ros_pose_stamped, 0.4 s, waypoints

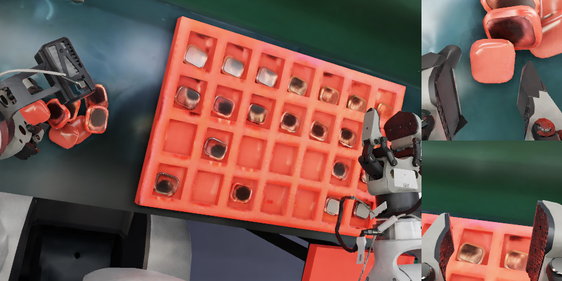R 349 -239 192, 94 16 -29, 16 -99 -1, 50. L 242 219 41, 20 -37 -91, -74 -67 11, 35. Camera 254 252 709, 1 -41 -91, 22 -89 40
right_pose: {position: {x: 0.3494, y: -0.2386, z: 0.1921}, orientation: {x: -0.802, y: -0.062, z: -0.592, w: 0.053}}
right_gripper: {position: 0.0500}
left_pose: {position: {x: 0.2416, y: 0.2185, z: 0.0412}, orientation: {x: 0.897, y: -0.386, z: 0.170, w: 0.133}}
left_gripper: {position: 0.0352}

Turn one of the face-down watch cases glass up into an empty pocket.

right_gripper: {position: 0.0496}
left_pose: {position: {x: 0.2401, y: 0.2151, z: 0.0209}, orientation: {x: 0.897, y: -0.388, z: 0.166, w: 0.132}}
left_gripper: {position: 0.0346}
